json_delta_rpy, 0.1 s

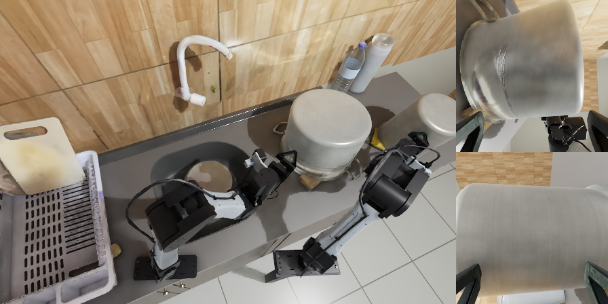R 369 -660 145, 54 -83 -15, -5 14 -99, 98. L 297 -179 167, 72 -67 -20, 6 -22 97, 98. Camera -89 42 901, 51 -3 -86, -4 -100 1

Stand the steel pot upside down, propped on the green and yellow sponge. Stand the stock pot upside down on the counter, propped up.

{"right": {"position": {"x": -6.9, "y": 9.9, "z": 10.7}, "rotation": {"roll": -0.8, "pitch": 2.3, "yaw": 1.9}}, "left": {"position": {"x": -2.3, "y": 2.4, "z": 1.0}, "rotation": {"roll": 0.7, "pitch": 0.0, "yaw": -0.2}}}
